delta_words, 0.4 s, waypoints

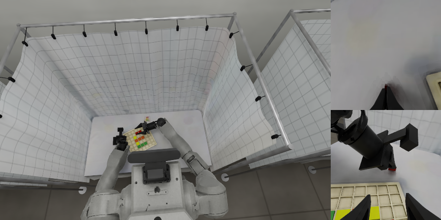R -230 1255 436, -94 21 -27, -30 -14 94, 43. L -399 1327 409, -46 70 54, 89 42 20, 2. Camera 1355, 0 90 45, 100 0 0

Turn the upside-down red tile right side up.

R open 1 L right 3 away 3 tipaway 1 open 12
